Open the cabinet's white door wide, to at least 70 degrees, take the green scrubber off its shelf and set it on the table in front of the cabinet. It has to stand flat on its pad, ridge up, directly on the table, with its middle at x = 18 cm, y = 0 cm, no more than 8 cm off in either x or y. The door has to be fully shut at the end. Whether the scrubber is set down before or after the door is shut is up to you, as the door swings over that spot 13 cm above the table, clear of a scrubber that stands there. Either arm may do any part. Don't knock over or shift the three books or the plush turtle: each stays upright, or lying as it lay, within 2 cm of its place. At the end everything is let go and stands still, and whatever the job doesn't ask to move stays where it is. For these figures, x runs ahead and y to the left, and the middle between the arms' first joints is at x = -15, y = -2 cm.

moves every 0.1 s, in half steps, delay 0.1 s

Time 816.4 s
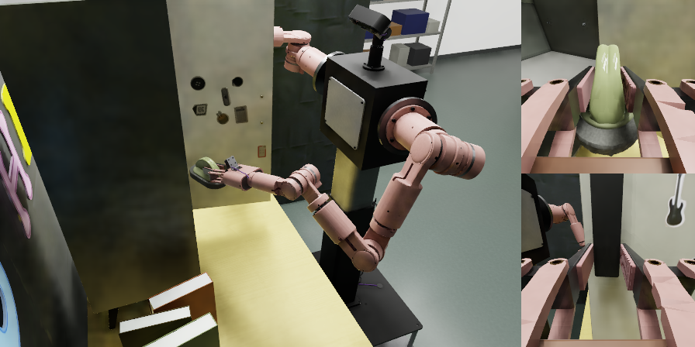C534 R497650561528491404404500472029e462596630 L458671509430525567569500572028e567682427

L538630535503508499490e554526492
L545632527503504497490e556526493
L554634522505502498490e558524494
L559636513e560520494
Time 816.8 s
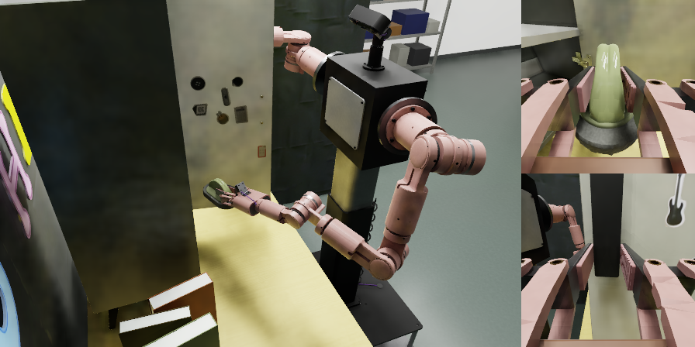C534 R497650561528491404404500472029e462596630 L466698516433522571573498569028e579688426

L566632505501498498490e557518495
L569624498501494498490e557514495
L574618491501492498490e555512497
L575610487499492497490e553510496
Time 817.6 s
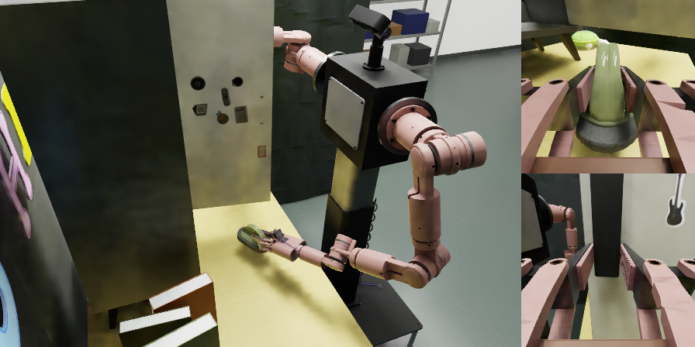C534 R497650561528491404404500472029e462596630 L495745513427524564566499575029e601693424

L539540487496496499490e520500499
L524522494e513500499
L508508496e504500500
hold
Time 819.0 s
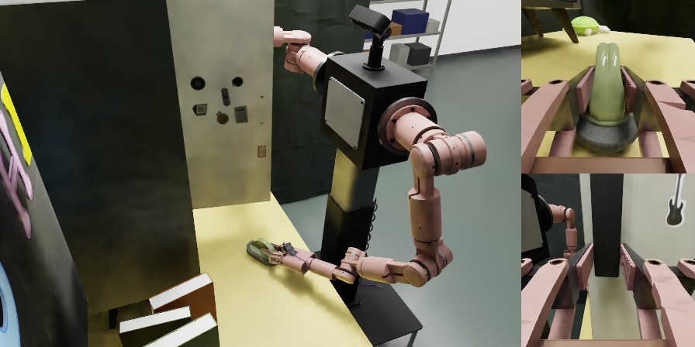C534 R497650561528491404404500472029e462596630 L503759511426526562564500577029e601694426

L500502500500500500537
L500500500500500500532
L500500500499500502513
hold
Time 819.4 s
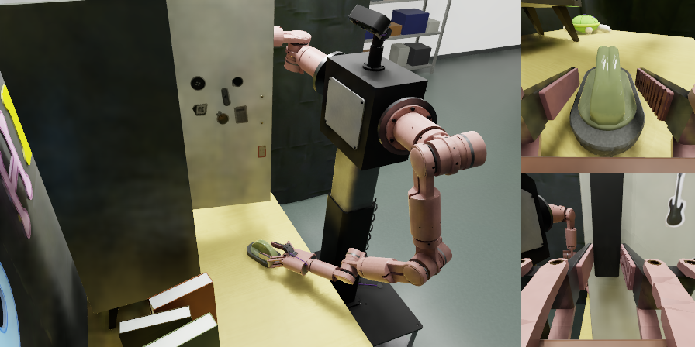C534 R497650561528491404404500472029e462596630 L502760511426526562564499577063e601694427

hold
hold
hold
L513478488
L528456476
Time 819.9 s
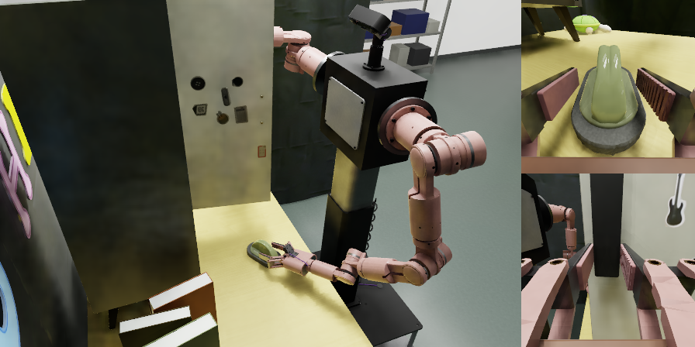C534 R497650561528491404404500472029e462596630 L503758511426525562564500577064e603694426

L547444460
L561440450
L567442446
L565442445
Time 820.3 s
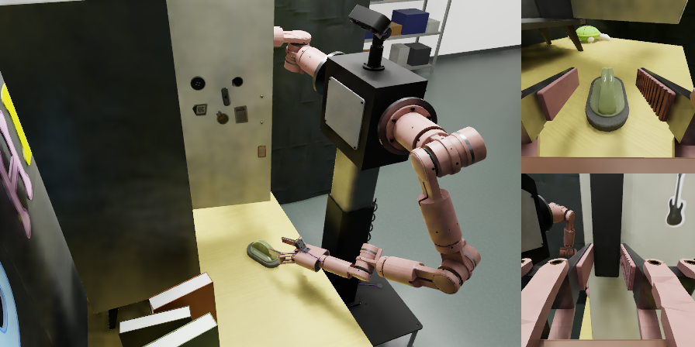C534 R497650561528491404404500472029e462596630 L513745502426525562564500577064e619689417

L564442447
L566440448
L566440448
L566442450
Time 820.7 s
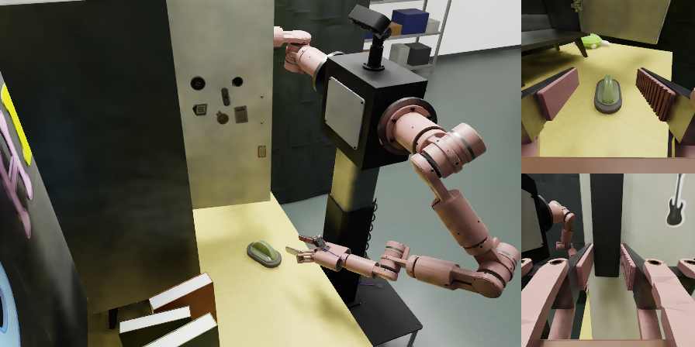C534 R497650561528491404404500472029e462596630 L526731491425525562564500577064e635679406

L540468472
L513498494
hold
hold
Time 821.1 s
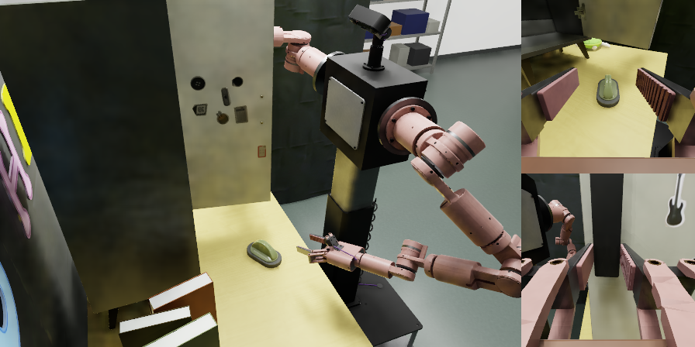C534 R497650561528491404404500472029e462597629 L533726485426525562564500577064e641671400

R502500488
R504500478500506500490
R503500474500508500490
R503500474500506500490e507504470
R505500474500508500490e507504469
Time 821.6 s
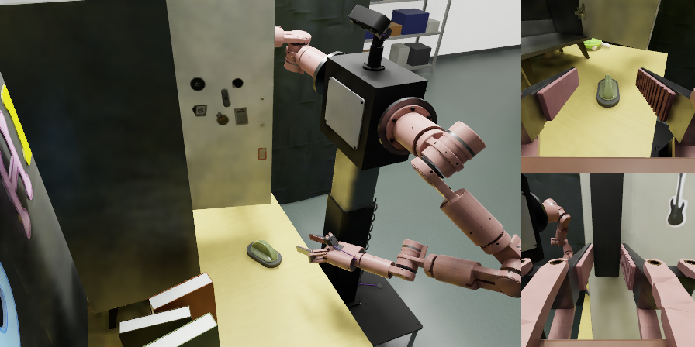C534 R498650557524490403403500476029e463597627 L533726485426525562564500577064e641671400

R506502472502508501490
R504502472500506500490
R505500474500506500490
R504500484
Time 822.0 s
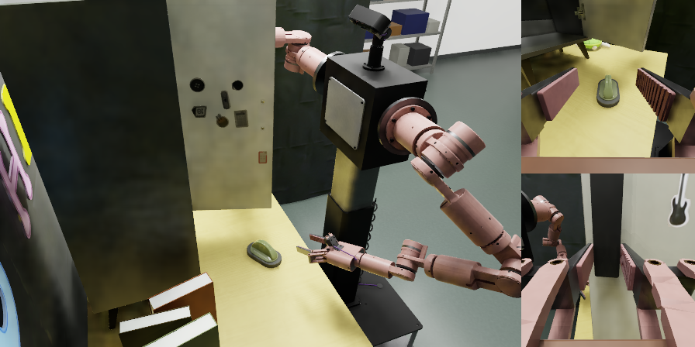C534 R499650551519491402402500481029e464598622 L533726485426525562564500577064e641671400

R502500484500504500490
R498500476500508500490
R500500472501508498490
R501500473500508500490
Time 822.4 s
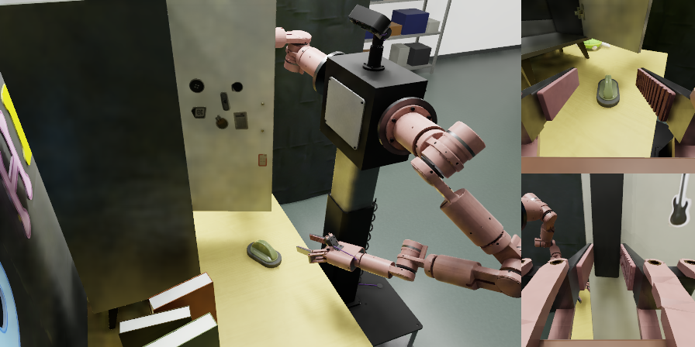C534 R500650546514491401401500486029e465599619 L533726485426525562564500577064e641671400

R501500475500508500490
R499500474500508500490
R500500472500508500490
R501502473500508500490
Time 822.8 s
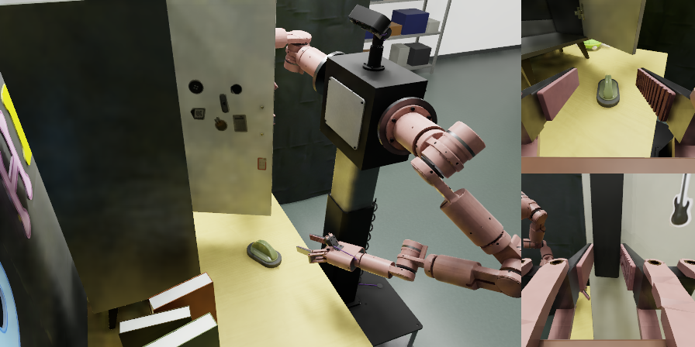C534 R500650540508491401400500492029e466600616 L533726485426525562564500577064e641671400

R501500485
R497500484500504500490
R494500475500508500490
R497500473500508500490
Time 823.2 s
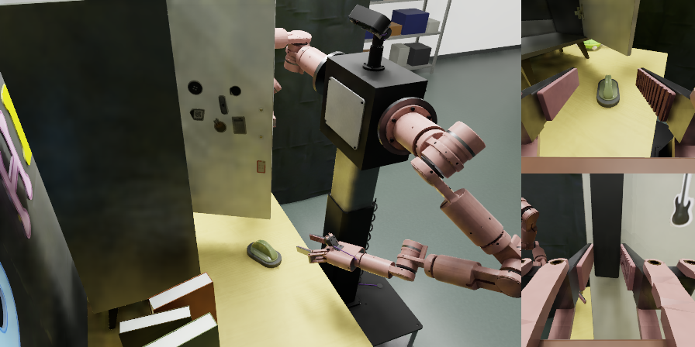C534 R500650536504491400400500496029e468601613 L533726485426525562564500577064e641671400

R497500473500508500490
R495500473500508500490
R497500473500506500490
R497500473500508500490
